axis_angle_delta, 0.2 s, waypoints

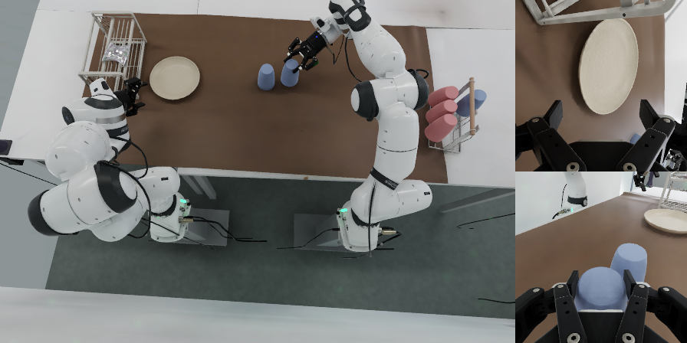R 572 -84 124, -56 72 -40, 79 62 2, 59. L 408 500 125, 67 -35 -65, 58 -29 76, 87. Camera -222 12 1168, 30 1 -95, 5 -100 0

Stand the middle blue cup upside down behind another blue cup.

right position: -0.1 0.2 -2.3; rotation: 0.70 0.57 0.44 1.6; gripper: 1.9
left position: 0.0 0.0 0.0; rotation: -0.54 0.84 0.06 0.2; gripper: 8.8
